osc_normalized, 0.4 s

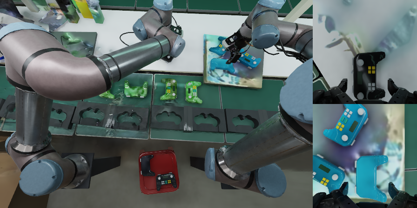R 595 -400 119, 1 4 -100, -99 14 0, 88. L 677 -49 82, 9 -8 -99, 83 -54 12, 87. Camera 85 0 757, 33 0 -94, 0 -100 0

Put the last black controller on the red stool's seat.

[0.000, 0.000, 0.000, 0.000, 0.000, 0.000, -1.00, 0.010, -0.010, -0.133, 0.000, 0.006, -0.001, -0.99]
